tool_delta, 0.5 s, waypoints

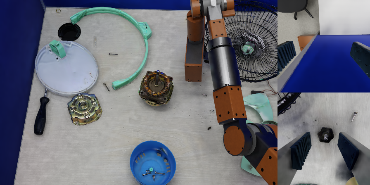R 171 908 504, 15 99 -2, -14 0 -99, 42. L -436 512 209, -1 100 0, 5 0 100, 88. Camera 955, 0 90 43, 100 0 0

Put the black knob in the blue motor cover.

R500500526501500500508 L500500500500500500500
